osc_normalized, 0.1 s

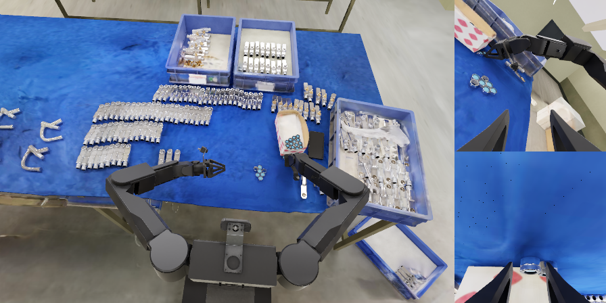R 581 -288 20, 46 8 -89, -17 99 0, 35. L 431 67 166, 10 -99 -1, -70 -8 71, 44. Camera -111 19 1220, 52 3 -86, 7 -100 1

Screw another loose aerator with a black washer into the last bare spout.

[0.003, -0.003, 0.000, -0.005, -0.004, 0.001, 0.28, 0.000, 0.000, 0.000, 0.000, 0.000, 0.000, 0.11]
